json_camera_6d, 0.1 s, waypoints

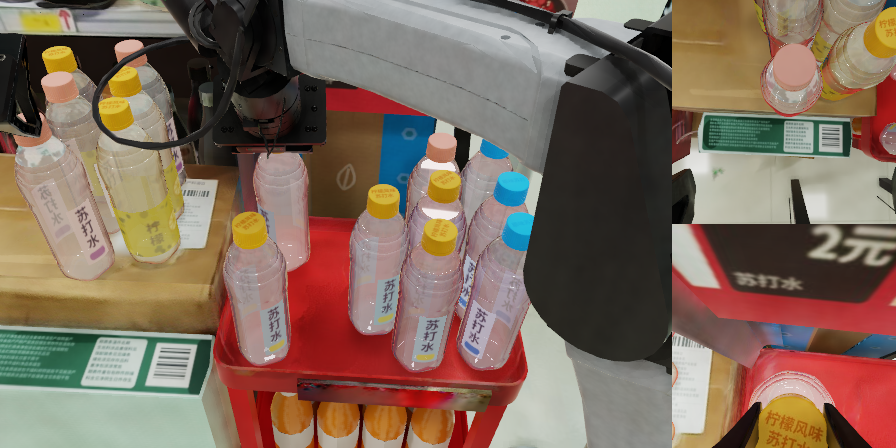R -62 -92 598, -3 13 99, 100 -1 3, 30. L -284 -77 429, -1 30 95, 100 -1 1, 98. Camera 551, 1 -72 -70
{"right": {"position": [-0.062, -0.092, 0.598], "rotation": [-0.015, -0.991, 0.132, 1.000, -0.011, 0.027], "gripper": 0.030}, "left": {"position": [-0.284, -0.077, 0.429], "rotation": [-0.017, -0.953, 0.304, 1.000, -0.014, 0.014], "gripper": 0.098}}

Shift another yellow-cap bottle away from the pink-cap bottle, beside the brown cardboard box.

{"right": {"position": [-0.065, -0.090, 0.605], "rotation": [-0.008, -0.992, 0.123, 1.000, -0.007, 0.010], "gripper": 0.017}, "left": {"position": [-0.284, -0.077, 0.429], "rotation": [-0.017, -0.953, 0.304, 1.000, -0.014, 0.014], "gripper": 0.098}}
